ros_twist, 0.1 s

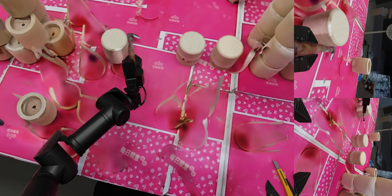R 267 -440 234, 75 33 -58, 39 -92 -2, 108. L 688 143 113, 84 23 -48, 27 -96 1, 25. Camera 214 5 1021, 31 5 -95, 14 -99 0

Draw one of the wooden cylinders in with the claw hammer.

right_twist: {linear: {x: 0.000, y: 0.000, z: 0.000}, angular: {x: 0.00, y: 0.00, z: 0.00}}
right_gripper: {position: 0.108}
left_twist: {linear: {x: -0.112, y: 0.045, z: -0.007}, angular: {x: -0.01, y: 0.00, z: 0.64}}
left_gripper: {position: 0.000}
